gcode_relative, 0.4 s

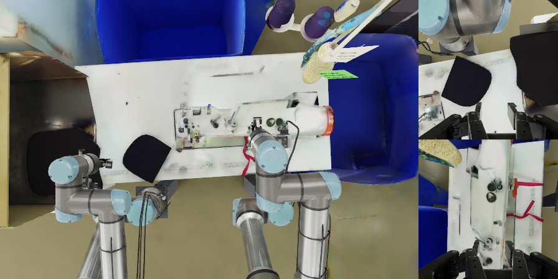R 333 -151 446, 24 1 -97, -97 -6 -24, 44. L 228 434 326, 4 1 -100, 12 99 2, 45. Camera 293 3 1459, 2 0 -100, 0 -100 0

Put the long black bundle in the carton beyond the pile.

T1 G91 G1 X6.6 Y-52.0 Z5.7 A0.1 B-0.7 C-6.2 S45.3
T2 G91 G1 X5.6 Y-28.9 Z-28.3 A-0.2 B1.2 C-8.7 S44.4
